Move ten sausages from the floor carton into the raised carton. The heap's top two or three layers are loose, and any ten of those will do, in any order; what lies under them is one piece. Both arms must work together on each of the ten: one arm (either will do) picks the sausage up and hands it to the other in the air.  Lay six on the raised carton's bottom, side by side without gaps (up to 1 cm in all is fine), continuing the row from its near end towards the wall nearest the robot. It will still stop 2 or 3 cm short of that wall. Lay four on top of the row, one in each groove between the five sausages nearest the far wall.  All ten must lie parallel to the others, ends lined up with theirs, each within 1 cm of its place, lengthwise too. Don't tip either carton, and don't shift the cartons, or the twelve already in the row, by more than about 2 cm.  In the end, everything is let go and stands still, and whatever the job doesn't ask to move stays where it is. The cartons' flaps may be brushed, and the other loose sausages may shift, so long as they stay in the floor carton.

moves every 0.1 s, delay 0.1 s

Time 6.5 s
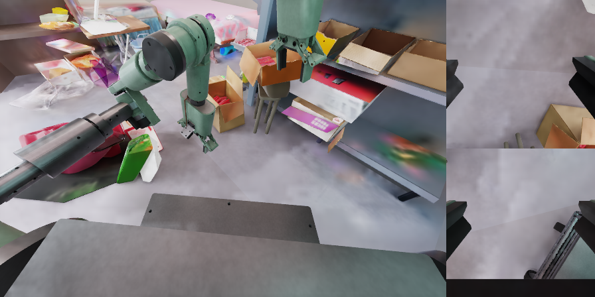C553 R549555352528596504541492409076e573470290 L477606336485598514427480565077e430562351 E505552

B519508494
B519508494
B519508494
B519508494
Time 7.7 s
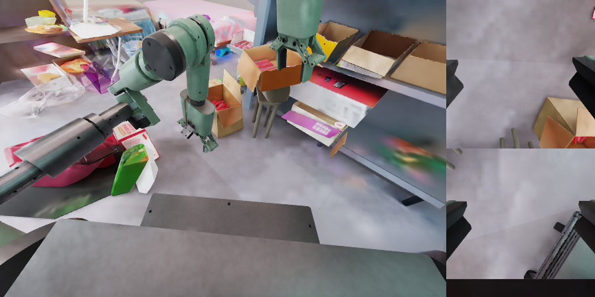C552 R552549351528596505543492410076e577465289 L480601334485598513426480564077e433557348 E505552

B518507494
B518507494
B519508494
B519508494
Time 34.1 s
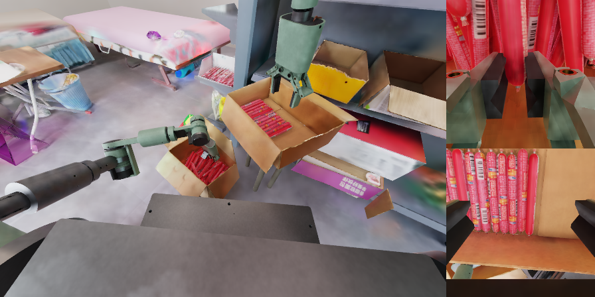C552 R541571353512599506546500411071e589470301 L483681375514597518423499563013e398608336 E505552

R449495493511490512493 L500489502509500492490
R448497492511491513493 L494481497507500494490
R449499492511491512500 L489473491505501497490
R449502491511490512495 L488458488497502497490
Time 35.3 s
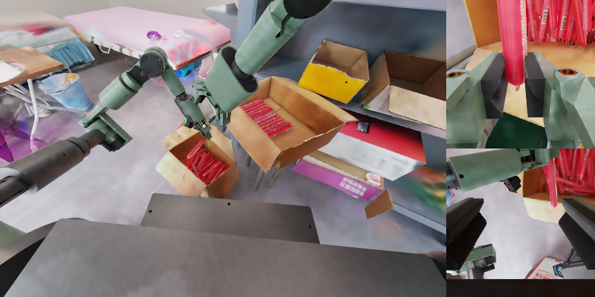C552 R482574344456580541557560444058e580464289 L480623367538592487433537564013e389586349 E505552

R498501499 L515433499485503495490
L515437498486503495490
L514440498487504495490
L510455499491503496490
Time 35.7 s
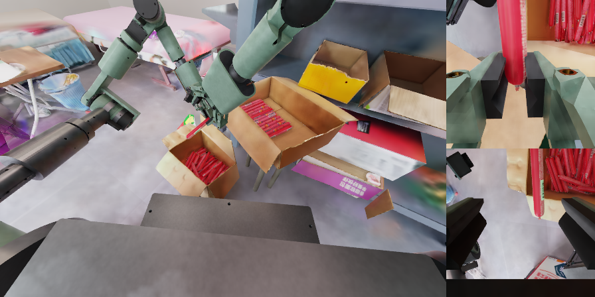C552 R480575344455579541557561446058e578463286 L485597366544583466439555557013e399570355 E505552

L507469499494502498490
L503486499497501499490e511494500
L501496499e506502499
hold
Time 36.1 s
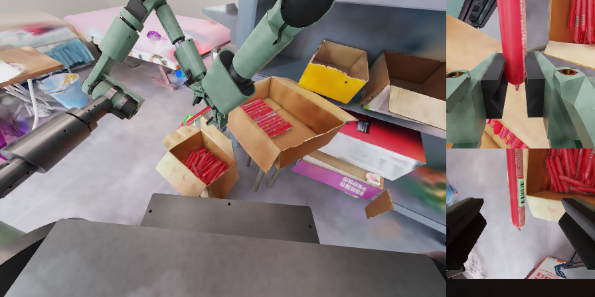C552 R480575344455579541558561446058e578463286 L488586366545579458443562554013e405561357 E505552

hold
hold
R493506502501499499473
R487512505501498499473
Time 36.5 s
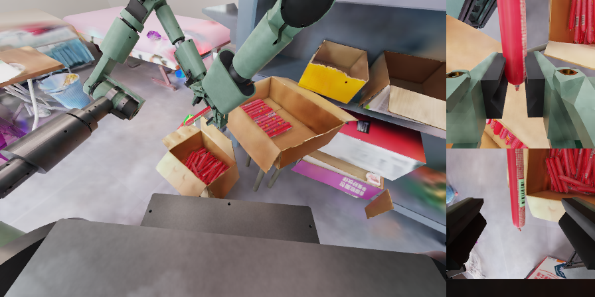C552 R480575344455579542558561446054e577464287 L488586366545579458443562554013e405562357 E505552

R483519509501498499482
R481524511501498500500
R485522509
R491516507
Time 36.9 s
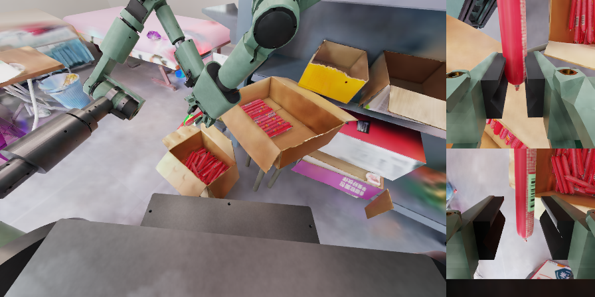C552 R474581347454579542559562449029e570468290 L488586366545579458443562554013e405562357 E505552

R496508503500500499470
R499503500500500499470
R500500500500500500480
R500500500500500500486
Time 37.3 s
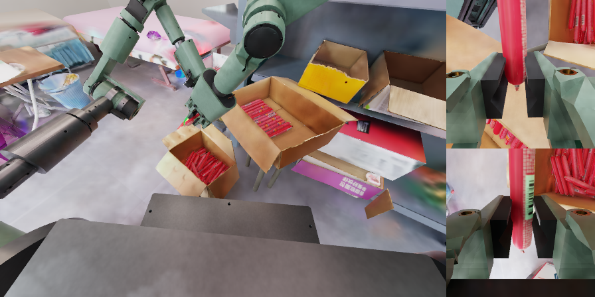C552 R472586349455579541560561449014e566470292 L488586366545579458443562554013e405562357 E505552

R500500500500500500486
R500500500500500500487
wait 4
L500499501500500500540
L499498502500500500540
L491494508500500500540
L484490514500500500539
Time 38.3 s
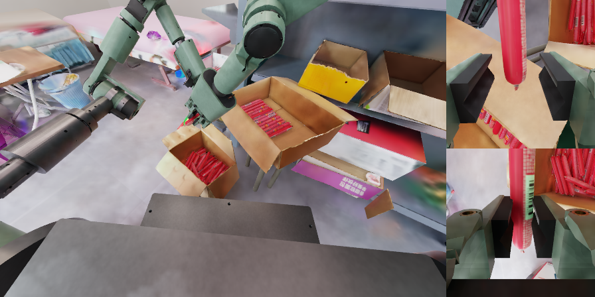C552 R472586349455579541560561449014e567470292 L487585366545579458443562554044e404561357 E505552

R508491497 L479498513502499503524
R517481494499501500490 L476508510505500505515
R536479500495506497490 L477528499508500509500
R552482505492511495490 L480545489511500512500
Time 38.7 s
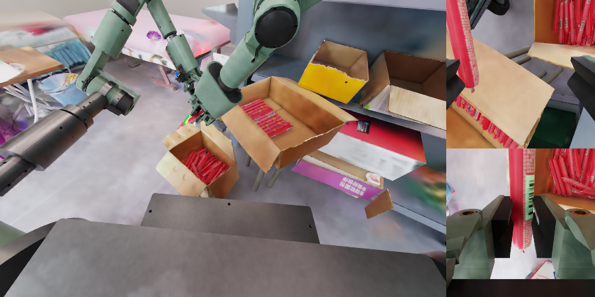C552 R477581348456580541560560447014e572468291 L479586371541583462439556557075e401560357 E505552

R562490509489514494490 L481555484512500513500e493540492
R565497512488514493490 L480557484512500514500e495541490
R566497507490513493490 L480558482513500514500
R566495500491511494490 L480558483513500514500
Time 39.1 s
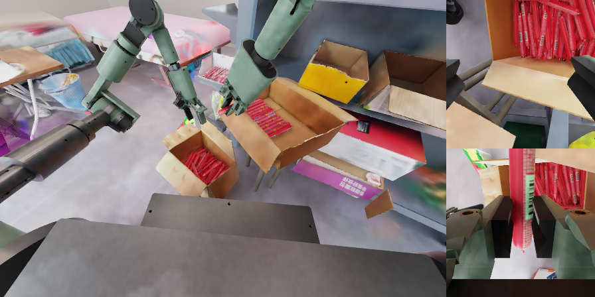C552 R503577351472589535553545428014e589465293 L470608365523595479430531564075e397574354 E505552

R566499495492510495490 L480556483512500514500
R566504492492510496490 L480553484512500513500
R554520483493509496490 L486540487508501509500
R543534477494508496490e508497495 L491528491505500507500
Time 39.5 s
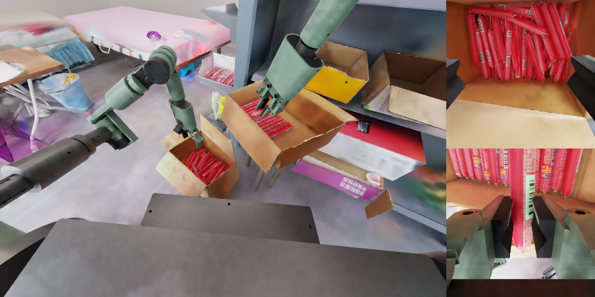C552 R530579348484595527544531416014e602463292 L462631358504600496426506567075e395586350 E505552

R525532479496505497490 L495513497503500504500
R512525485498503498490 L499503498
R503513493
R501504498
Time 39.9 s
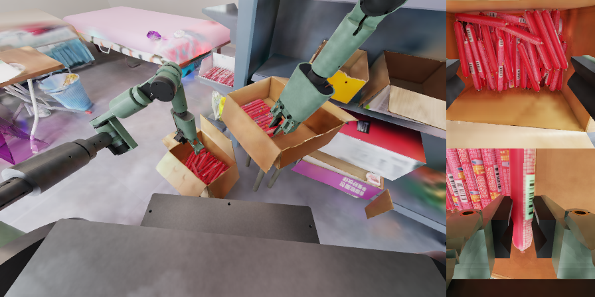C552 R539590341489597523539525412014e603463291 L461636356499600500426500568075e396589348 E505552

hold
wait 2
R500508501 L500505501500492502500
R501516502 L501509502500485504500
R502519501 L502514502499475506493
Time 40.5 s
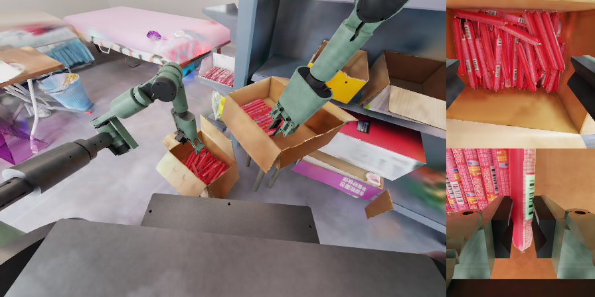C552 R539592341489597523539526412014e602463292 L461637357498600500421498561075e397590348 E505552

R501518501 L502517502499467509493
R501514501 L502521501499465510489
R501510501 L503524501499465510495
R500505501 L502531501499464510494
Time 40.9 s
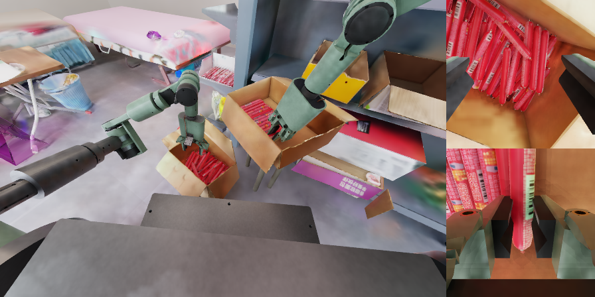C552 R540599341489597523539525412014e599465295 L461644358486599495402487517064e405592346 E505552

L501536500499464510500
R500500500499500500514 L500546499499466510500
R500500500499500500511 L500553499499467509500
R501501500500500500509 L500544498499477506500
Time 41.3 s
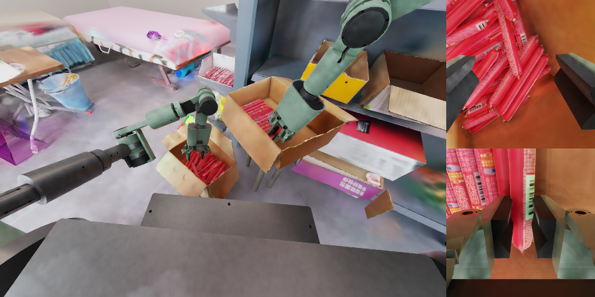C552 R540600342489597523540525412017e599465296 L461661358477596483410473465059e413597341 E505552

L500531498499486504500
L500516499500493502500
L500505499
hold
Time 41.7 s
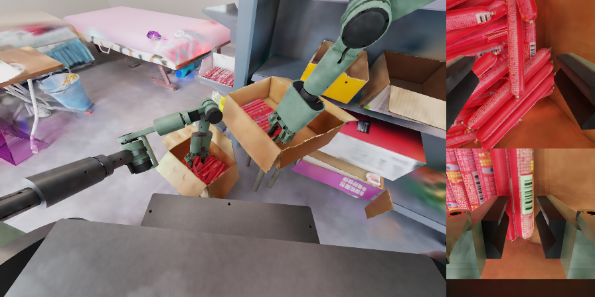C552 R540600341489597522540525412022e599465296 L461672358476595478420468449059e416601338 E505552

hold
hold
hold
R500489499 L498511498500499500470
R500479498 L496522495500499501470
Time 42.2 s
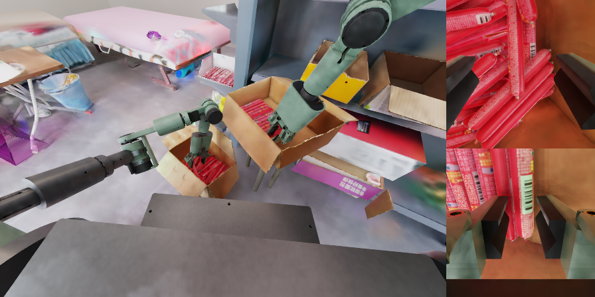C552 R540599341489597522540525412022e599465295 L461673358476595478420468449055e415602338 E505552

R506463503496500495515 L494529492500499501479
R512452507493500491515 L492532492
R519452516488502486538 L494525494500500500506
R526457522484502480529 L496516496
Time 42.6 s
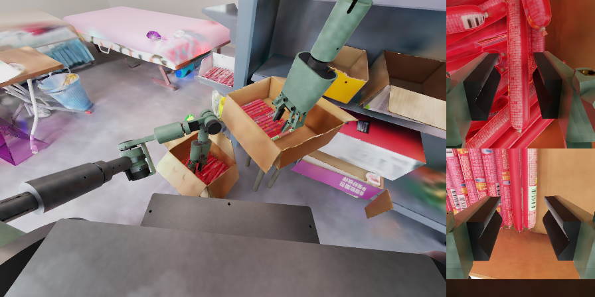C552 R543586343496598517541517411034e603464293 L460683355476595478421468448027e414606335 E505552

R520471518487501484531 L498507498500500500473
R513481511492501489516e482519523 L499502499500500500473
R507492505496501494509e494512514 L500501500500500500483
R502499502 L500501500500500500487
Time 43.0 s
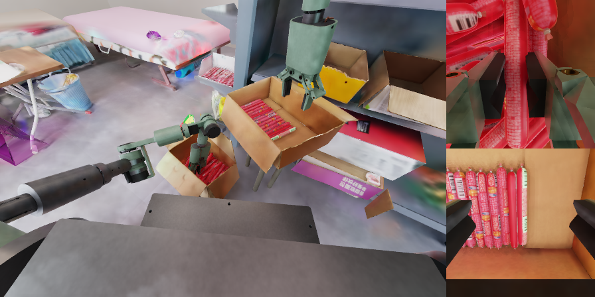C552 R552571351519598499541491409072e592471302 L459687354476595478421468448014e413608333 E505552

L500500500500500500488
L500500500500500500488
hold
L497497505504500502490
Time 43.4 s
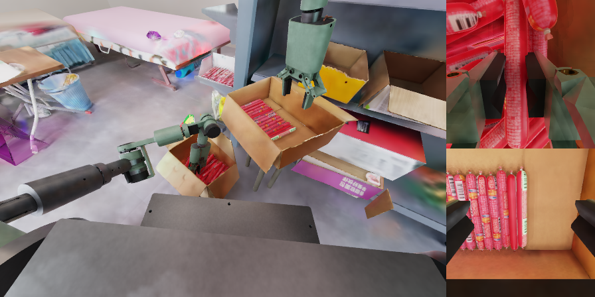C552 R552571351520598499541490409073e592472304 L459687354476595478421468448013e413608333 E505552

L495493509508500504490
R491499499502498503500 L494492512509500505490
R482498498504497505500e507498498 L494492513510500505490
R468495497507495507495e506496494 L492491515510500505490
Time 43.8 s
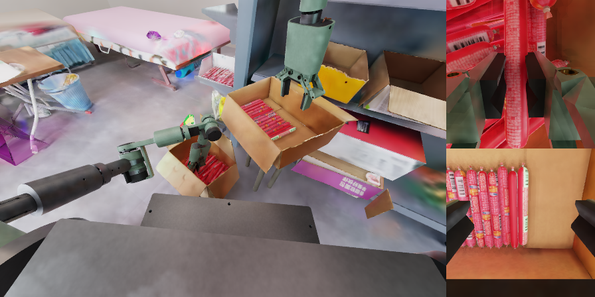C552 R551572351519598499542491410073e592471303 L457685357471595487423469444013e413608333 E505552

R458495496509492510495 L491491517509501505490
R451494495510491512490 L494482515507501504490
R449494495510491512493 L499473512506500502490
R447497494511491512493 L508460505500505497490
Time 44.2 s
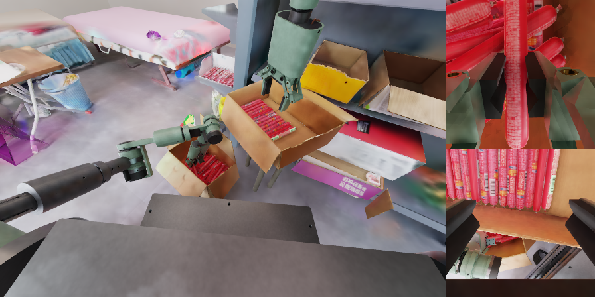C552 R531569349502599514552511415065e594468299 L453678364464593500424471441013e413606335 E505552

R447500494511491513500 L514450498495511493490
R447502494511491513495 L520448495490518487490
R448503495511491512500 L523450493486524483490e485476519
R448506494511491512500 L523449493485526481490e486474519
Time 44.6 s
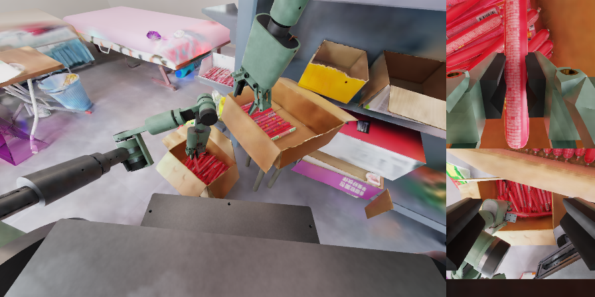C552 R509569347481594529557535426059e592465295 L460659363477597496410478461013e411599341 E505552

R449508494510491512500 L523447493485526480490
R453510494510491511500 L522444494485526480490
R456510494509492510500e472496484 L521441495485526481490
R468508495507494507500e475497485 L519439497485526481490
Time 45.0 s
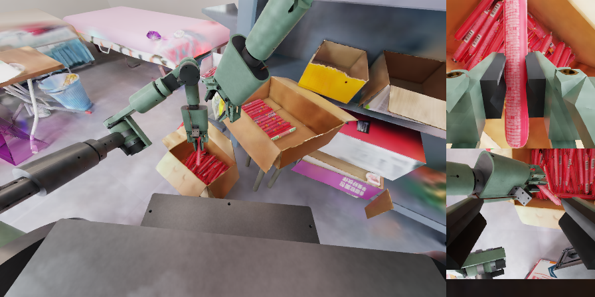C552 R488573344461583539558555440058e586464291 L470636360501597478400502504013e408587348 E505552

R478505497505496505500 L517437498484527481490
R491502499502498502500 L516436499484526481490
R498501500 L516436499484526481490
L515438498485525482490
